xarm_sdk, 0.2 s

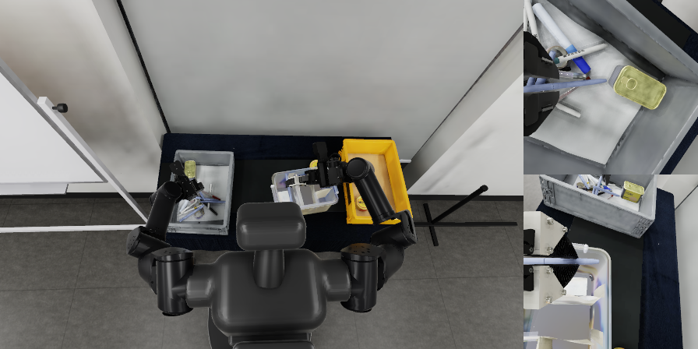R 499 -127 191, 25 45 -85, 24 -89 -40, 9. L 518 299 82, 35 -6 -94, 44 -87 22, 17. Camera -124 36 1492, 46 -3 -89, -2 -100 2
right.set_servo_cartesian([498.7, -126.7, 191.1, -154.9, -19.4, 6.1])
right.set_gripper_position(90)
left.set_servo_cartesian([518.1, 299.0, 82.2, 167.0, -16.3, 30.4])
left.set_gripper_position(170)

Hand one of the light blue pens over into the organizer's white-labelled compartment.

right.set_servo_cartesian([499.9, -128.0, 190.7, -154.8, -19.5, 5.8])
right.set_gripper_position(0)
left.set_servo_cartesian([518.2, 298.0, 81.8, 167.2, -16.2, 30.3])
left.set_gripper_position(176)
